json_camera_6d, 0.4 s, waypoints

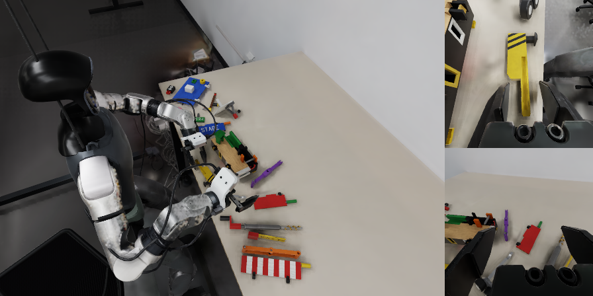R 60 105 734, 77 -25 59, 60 61 -52, 82. L -82 59 960, 29 95 15, -87 33 -37, 36. Camera 792, 0 -64 -77
{"right": {"position": [0.060, 0.105, 0.734], "rotation": [0.230, -0.750, -0.621, 0.597, 0.613, -0.518], "gripper": 0.082}, "left": {"position": [-0.082, 0.059, 0.960], "rotation": [0.395, 0.025, -0.918, -0.872, 0.326, -0.366], "gripper": 0.036}}

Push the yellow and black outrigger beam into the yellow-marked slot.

{"right": {"position": [0.059, 0.104, 0.734], "rotation": [0.231, -0.750, -0.620, 0.597, 0.612, -0.518], "gripper": 0.082}, "left": {"position": [-0.082, 0.059, 0.960], "rotation": [0.398, 0.034, -0.917, -0.871, 0.326, -0.367], "gripper": 0.000}}
